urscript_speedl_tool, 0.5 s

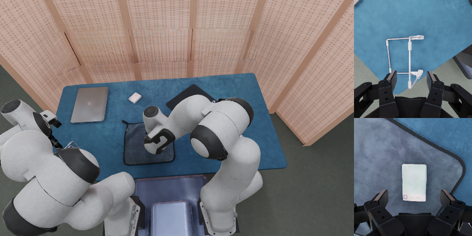R -116 1096 517, 0 100 1, 53 0 -85, 85. L -600 934 431, 0 100 0, 82 0 -57, 51. Camera 1176, 0 85 53, 100 0 0

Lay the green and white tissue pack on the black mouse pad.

speedl(in_tool([0.000, 0.000, 0.069, 0.00, 0.00, 0.00]), a=5) # right
rq_move(0) # right
speedl(in_tool([0.000, 0.001, 0.001, 0.00, 0.00, 0.00]), a=5) # left
rq_move(103) # left
